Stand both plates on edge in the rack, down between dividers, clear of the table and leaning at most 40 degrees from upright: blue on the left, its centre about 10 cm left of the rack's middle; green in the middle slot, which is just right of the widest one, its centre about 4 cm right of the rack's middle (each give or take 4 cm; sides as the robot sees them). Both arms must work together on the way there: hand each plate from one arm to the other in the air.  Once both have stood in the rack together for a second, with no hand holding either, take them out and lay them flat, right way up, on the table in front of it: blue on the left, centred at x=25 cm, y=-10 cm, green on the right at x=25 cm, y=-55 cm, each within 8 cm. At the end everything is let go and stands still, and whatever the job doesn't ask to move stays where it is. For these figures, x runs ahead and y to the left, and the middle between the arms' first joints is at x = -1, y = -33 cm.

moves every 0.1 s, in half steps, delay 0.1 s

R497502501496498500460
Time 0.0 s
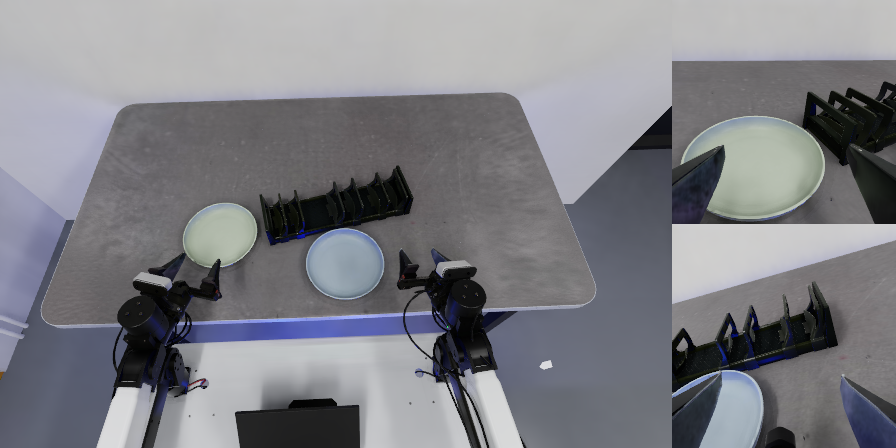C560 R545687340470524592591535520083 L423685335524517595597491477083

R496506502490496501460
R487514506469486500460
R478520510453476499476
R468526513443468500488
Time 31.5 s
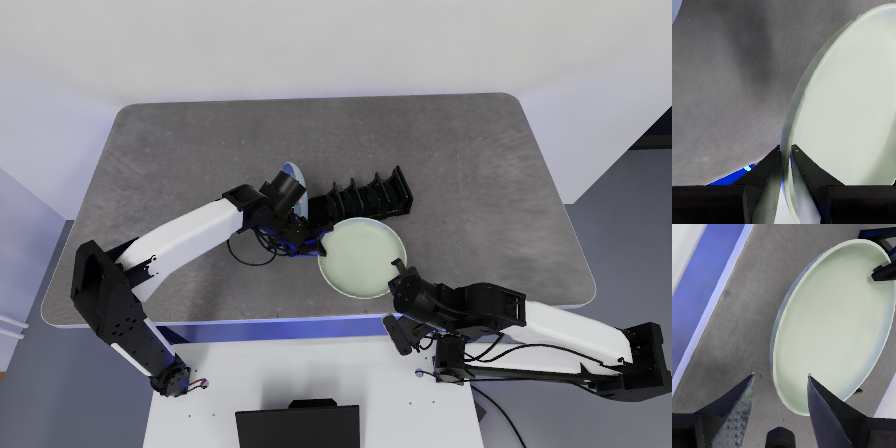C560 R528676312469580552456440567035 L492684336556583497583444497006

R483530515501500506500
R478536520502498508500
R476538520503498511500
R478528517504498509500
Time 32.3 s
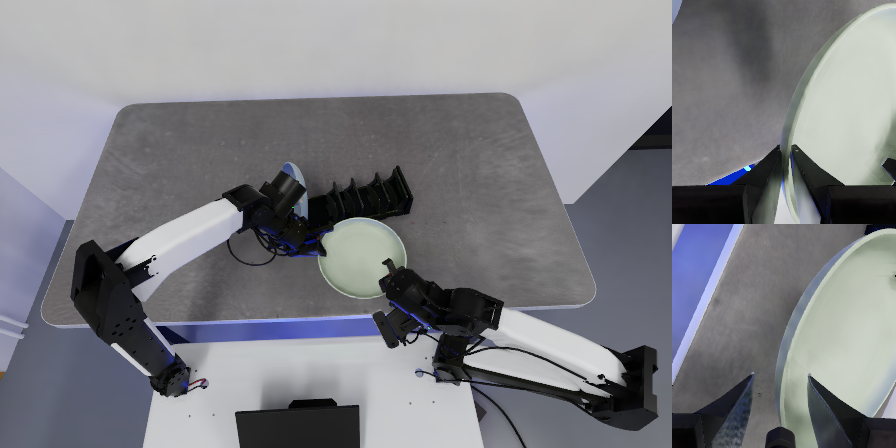C560 R525686317467578553458437566035 L492684336556583497583444497006

R494498501500500504465
R494498501500500504479
R496498500501500503493
R496498500499500502493
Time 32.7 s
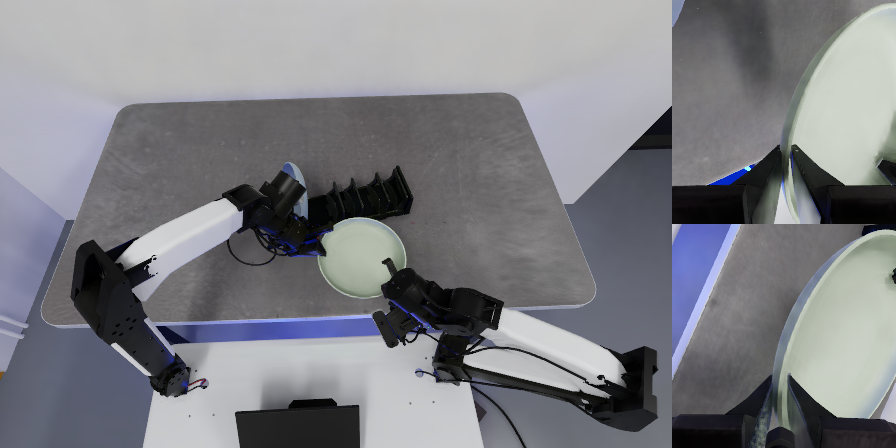C560 R525686317467578553459437566007 L492684336556583497583444497006

R496498500499500502493
R496498500
R497500498
R497500498 L501500498500500500531
R496500500 L501500498498500499530
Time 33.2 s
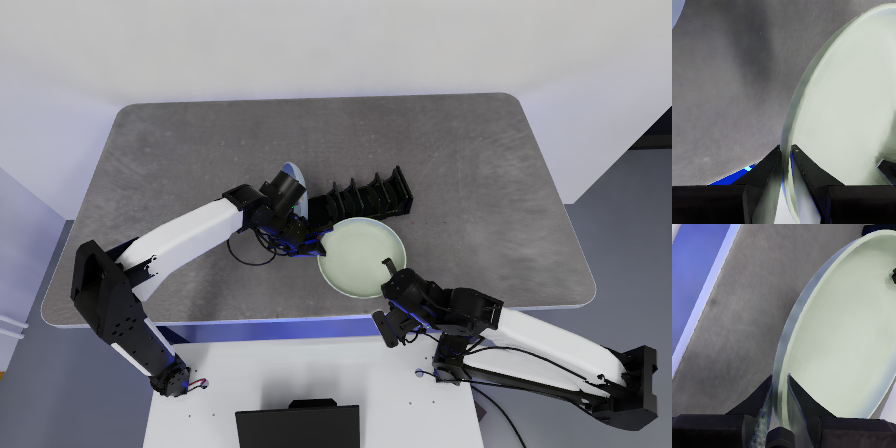C560 R524686318467578553459437566007 L492684336556583497583444497013

R497500498 L501500498498498499523
R496498500 L498500499498498499505
R494496501 L496502500
R494494501 L496504500
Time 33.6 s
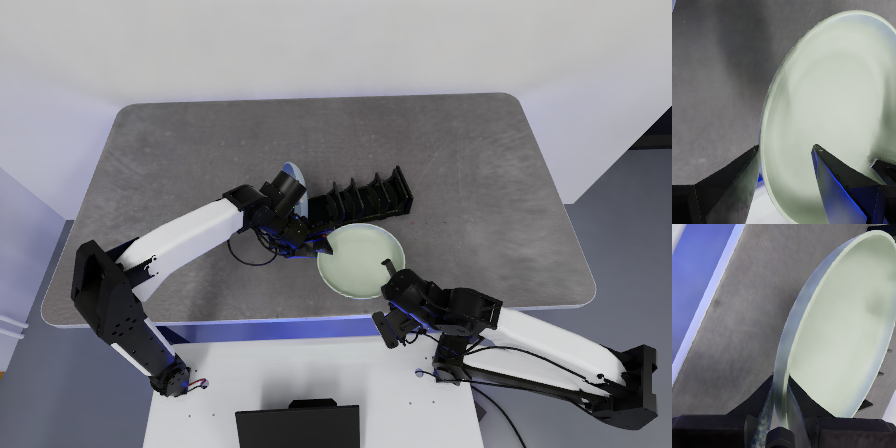C560 R525687317467578553458438566006 L492684336557582497582443497035

R496494502 L494504499
R496494502 L494502499
R496494502 L494502499
R494494501 L486488500
R494494501 L477476500
R494492506497502508495 L461460499
R493488507495504511495 L451450495
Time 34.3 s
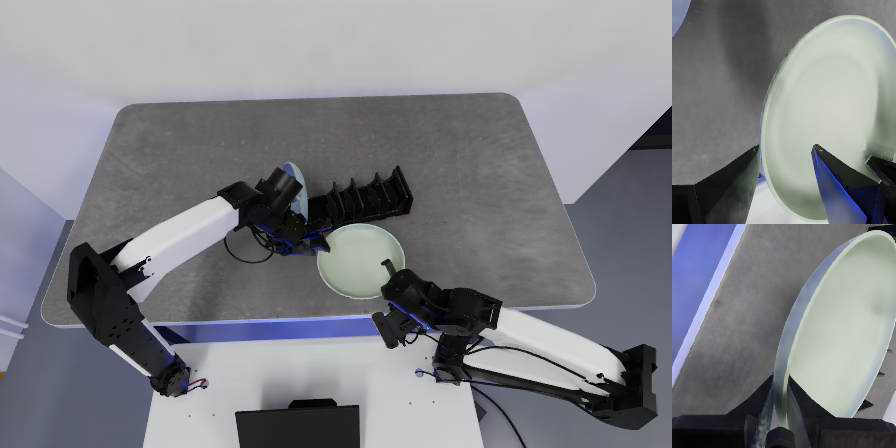C560 R525687317467579551459439568006 L488678336558582498582442497035

R488476519485510521495 L437454484
R482464529475516532495 L429460474
R477456540467520541495 L436474474
R475452541462520545495 L447484476
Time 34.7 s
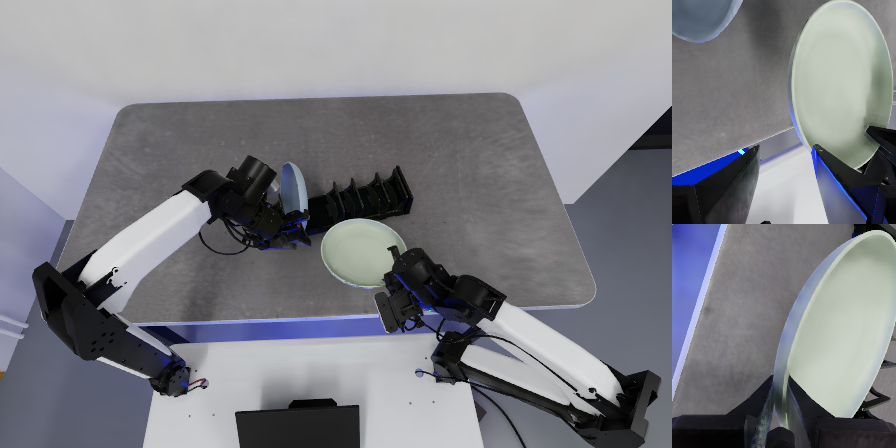C560 R524682323460581542479447583006 L477670334558582499582442497035

R475446543460520548495 L468496483
R475444543460520548495 L483502489
R479446546459522547495 L493504493
R480446547457522546495 L494504494
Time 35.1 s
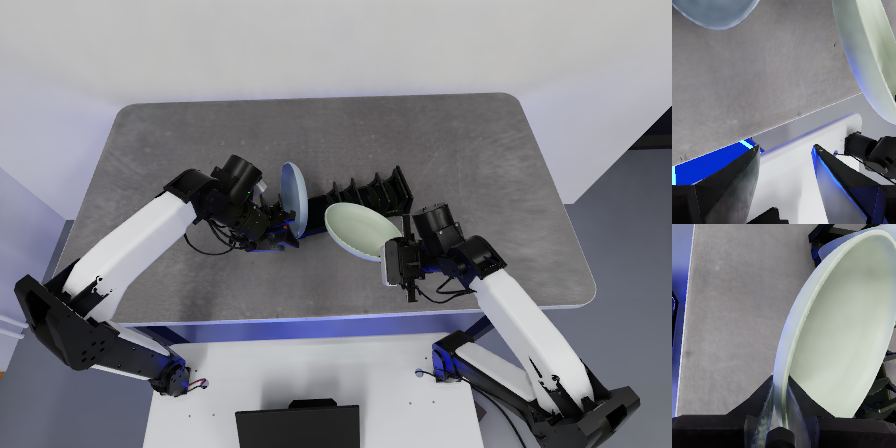C560 R522674332446578531503465594006 L475669332557582498582442497035

R480446551457522546495 L493504496
R481448554457524546495 L493504496
R479454560457524546495 L493504496
R479456564457524546495 L494504494
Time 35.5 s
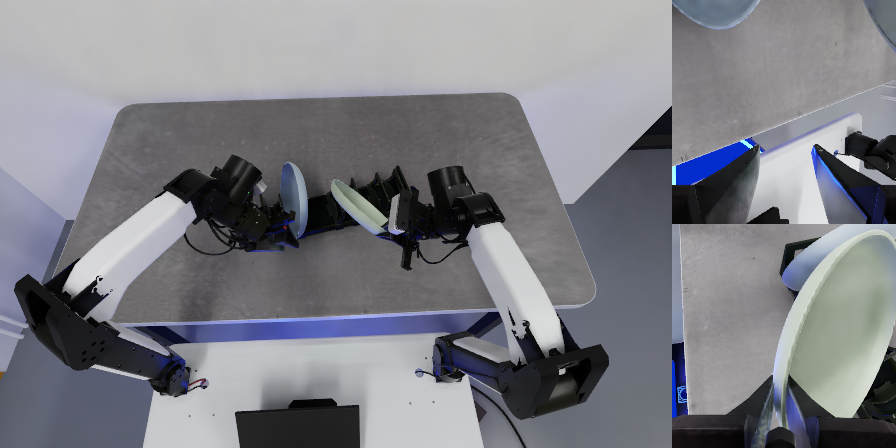C560 R520666343431569521525496597006 L475669332557582498582443497035

R480458570458524549495 L494504494
R482456574458524549495 L495502497
R485456578459524547495 L495502497
R486456579459526547495 L495502497
